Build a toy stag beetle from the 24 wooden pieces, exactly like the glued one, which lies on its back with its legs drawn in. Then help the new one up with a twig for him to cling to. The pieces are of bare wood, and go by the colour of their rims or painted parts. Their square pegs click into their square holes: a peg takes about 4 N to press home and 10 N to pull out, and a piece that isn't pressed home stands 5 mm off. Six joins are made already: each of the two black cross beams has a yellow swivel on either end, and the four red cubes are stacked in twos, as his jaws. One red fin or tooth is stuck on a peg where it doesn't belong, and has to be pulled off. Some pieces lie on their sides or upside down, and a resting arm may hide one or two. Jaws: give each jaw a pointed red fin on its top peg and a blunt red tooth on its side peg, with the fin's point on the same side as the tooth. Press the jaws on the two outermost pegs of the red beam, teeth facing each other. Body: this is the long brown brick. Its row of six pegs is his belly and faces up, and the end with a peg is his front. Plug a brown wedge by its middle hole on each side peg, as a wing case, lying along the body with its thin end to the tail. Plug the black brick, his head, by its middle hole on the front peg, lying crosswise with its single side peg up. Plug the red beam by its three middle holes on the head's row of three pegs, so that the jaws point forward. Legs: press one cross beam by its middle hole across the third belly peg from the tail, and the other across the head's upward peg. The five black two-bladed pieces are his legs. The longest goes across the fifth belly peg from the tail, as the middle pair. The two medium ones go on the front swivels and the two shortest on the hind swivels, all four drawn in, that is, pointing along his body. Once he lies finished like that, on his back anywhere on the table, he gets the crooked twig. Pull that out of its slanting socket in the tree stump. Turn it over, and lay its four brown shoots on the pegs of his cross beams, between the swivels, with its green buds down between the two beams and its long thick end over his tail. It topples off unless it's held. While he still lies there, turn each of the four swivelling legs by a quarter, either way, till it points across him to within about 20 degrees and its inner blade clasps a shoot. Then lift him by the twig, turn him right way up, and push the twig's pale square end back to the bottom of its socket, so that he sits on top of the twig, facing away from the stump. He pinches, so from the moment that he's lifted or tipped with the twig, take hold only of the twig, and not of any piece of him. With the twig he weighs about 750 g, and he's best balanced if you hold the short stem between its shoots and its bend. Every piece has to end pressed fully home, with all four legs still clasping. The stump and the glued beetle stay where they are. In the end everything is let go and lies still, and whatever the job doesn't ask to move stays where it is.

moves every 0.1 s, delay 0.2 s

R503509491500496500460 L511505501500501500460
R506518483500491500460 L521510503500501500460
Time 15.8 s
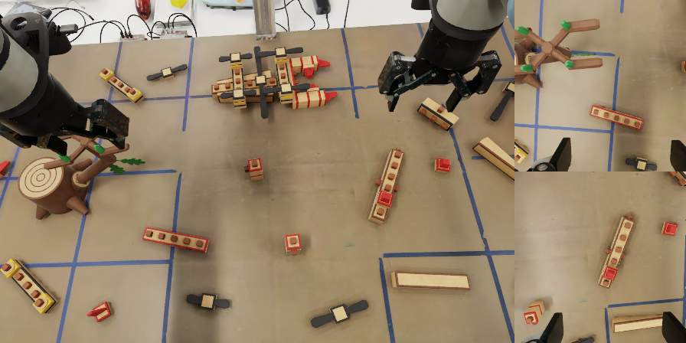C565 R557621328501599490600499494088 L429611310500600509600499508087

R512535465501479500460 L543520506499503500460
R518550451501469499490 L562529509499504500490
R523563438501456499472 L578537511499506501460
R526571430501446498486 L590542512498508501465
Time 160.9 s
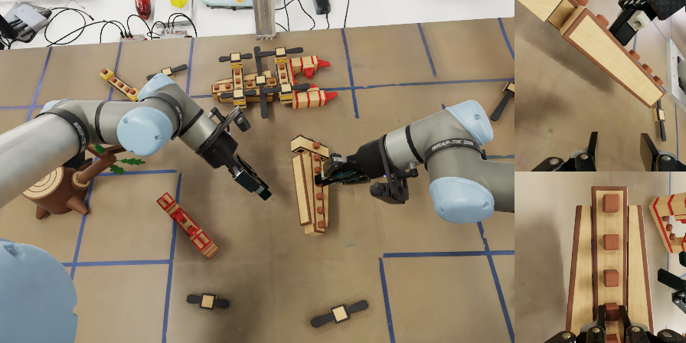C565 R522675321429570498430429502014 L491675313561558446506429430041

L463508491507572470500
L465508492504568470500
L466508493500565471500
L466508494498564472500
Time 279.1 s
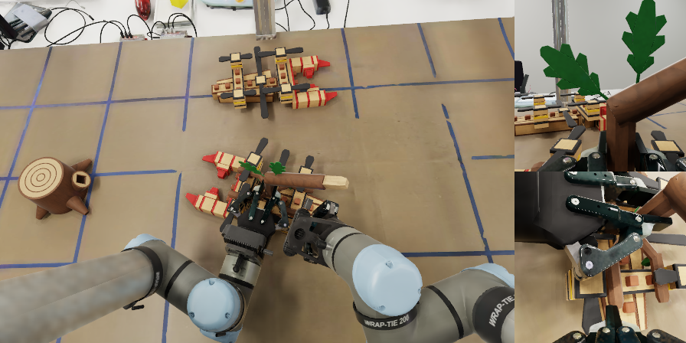C565 R513678297476584549537461585000 L496670321532499595595500468025

R482501475
R478501479
R482501485
R487501491
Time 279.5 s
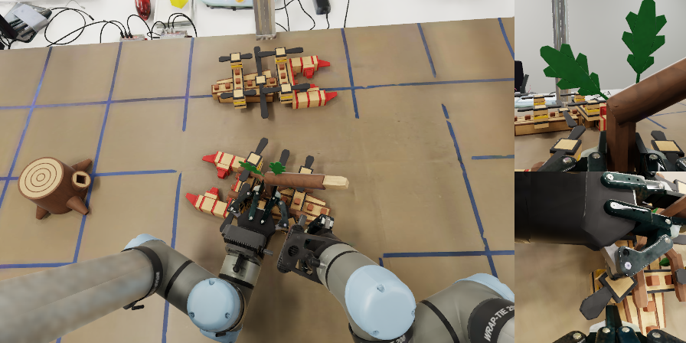C565 R510679290476584549537462585000 L496670321532499595595500468025

R492501495
R496500498
hold
hold
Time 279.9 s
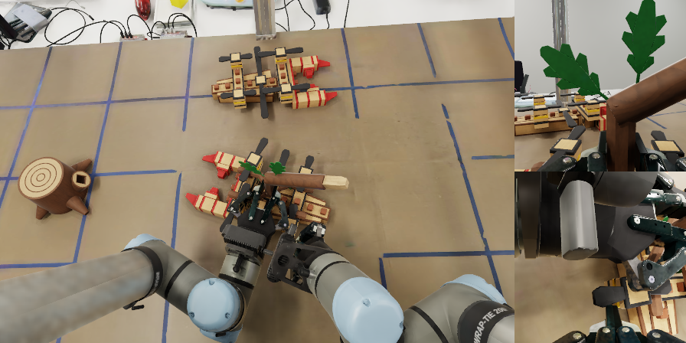C565 R507679288476584549537462585000 L496670321532499595595500468025

hold
R502501501
R502501501
R502501501
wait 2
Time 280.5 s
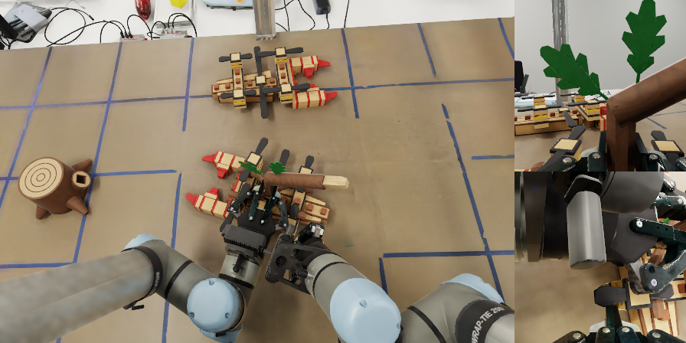C565 R507679288476584549537462585000 L496670321532499595595500468025

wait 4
R503493495
R506486491
R523481489497500499500
R539479489494500498500
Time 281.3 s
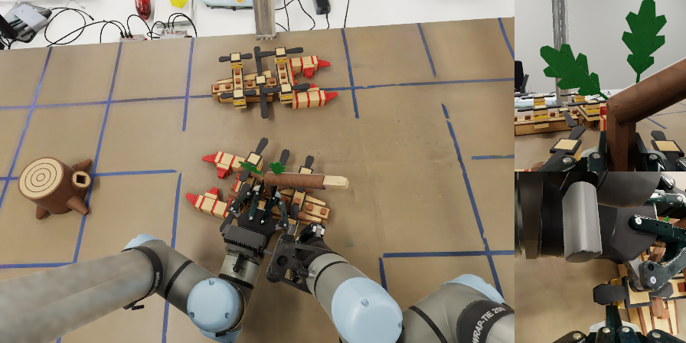C565 R507679288476584548537462585000 L496670321532499595595500468025

R565484494488500494500 L500494500
R586490499482500492500 L500488500
R601496503477500489500 L499475500
R611499505473500487500 L499463501501500501490
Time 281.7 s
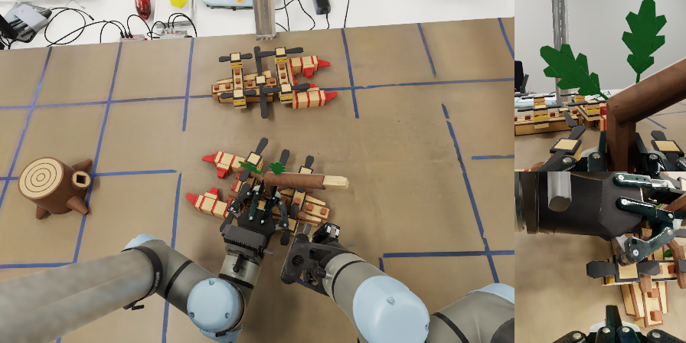C565 R518674286479588543536466587000 L496670320532500595595500468025

R614499506471500487500 L489452504505498511490
R615499506470500487500 L478446507509496521490
R606499505473500489500 L466448509511494532490
R598499504477500490500 L457451510513493539490
